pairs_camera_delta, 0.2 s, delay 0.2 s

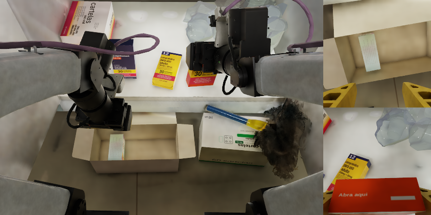R 113 -131 632, -23 -32 92, 97 -8 22, 71. L -117 40 611, 10 42 90, 99 5 -13, 49. Camera 711, -1 -57 -82

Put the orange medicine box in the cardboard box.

R: position x=-33 y=+30 z=-19 rotation rx=-12.9 ry=-13.4 rz=+9.4 grip=-3 | L: position x=+15 y=-14 z=-17 rotation rx=+7.7 ry=+21.0 rz=+6.9 grip=+1
